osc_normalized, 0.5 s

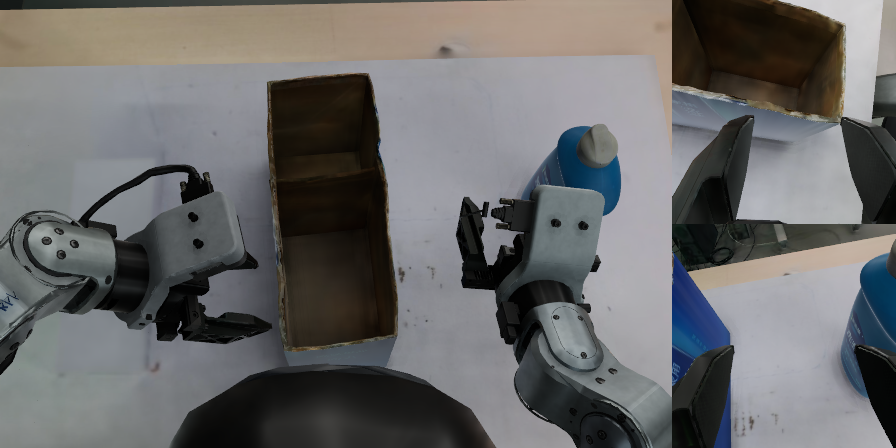R 314 -133 177, 87 6 -49, -3 -98 -18, 67. L 231 80 200, 7 -72 -69, -96 -25 15, 50. Camera 80 10 784, 34 1 -94, 2 -100 0

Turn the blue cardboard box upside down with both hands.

[0.034, 0.091, -0.140, 0.119, 0.093, 0.178, -0.31, 0.087, 0.095, -0.109, -0.052, 0.123, 0.091, 0.03]
